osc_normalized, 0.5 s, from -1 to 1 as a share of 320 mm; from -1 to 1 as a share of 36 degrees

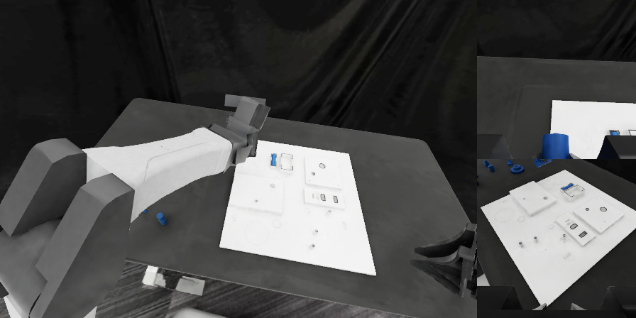R 287 -334 116, 48 64 -59, 79 -61 -2, 30. L 527 69 92, 81 4 -59, 5 -100 0, 30. Camera 128 34 548, 61 6 -79, 17 -98 5

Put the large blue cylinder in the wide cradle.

[0.000, 0.000, 0.000, 0.000, 0.000, 0.000, 0.20, 0.091, -0.378, -0.008, 0.001, -0.003, -0.104, 1.00]
